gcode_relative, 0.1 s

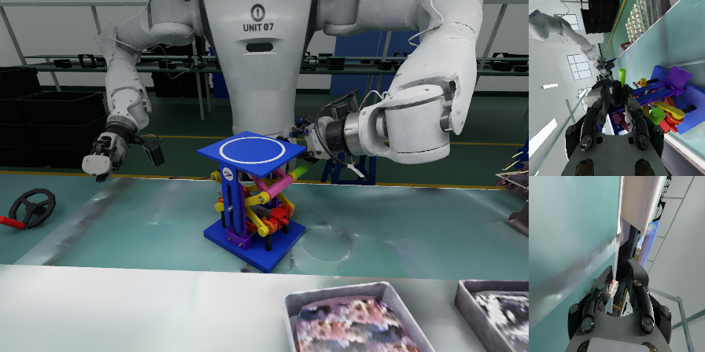R 332 -369 108, 92 3 -40, 39 11 91, 22. L 341 62 191, -58 -73 -36, 22 28 -93, 15. Camera 844 18 394, -87 0 -49, 0 100 0

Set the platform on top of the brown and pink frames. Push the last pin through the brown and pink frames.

T1 G91 G1 X-2.7 Y-11.9 Z-4.6 A-1.1 B0.8 C-3.7 S22.3
T2 G91 G1 X0.3 Y1.4 Z-0.4 A0.2 B0.0 C0.0 S0.0
